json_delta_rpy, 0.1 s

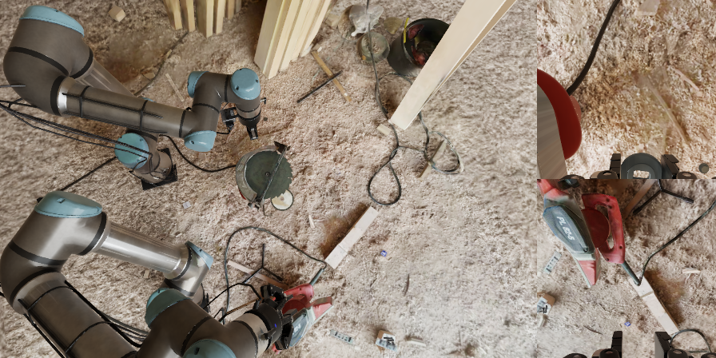R 377 -344 438, 49 -2 -87, 3 100 -1, 30. L 435 216 222, -1 0 -100, 7 100 -1, 36. Camera 370 -195 1172, 7 22 -97, 95 -30 0

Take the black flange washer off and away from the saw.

{"left": {"position": {"x": -1.8, "y": 7.8, "z": -15.7}, "rotation": {"roll": 0.0, "pitch": 0.0, "yaw": 2.4}, "grip": 0.28}}
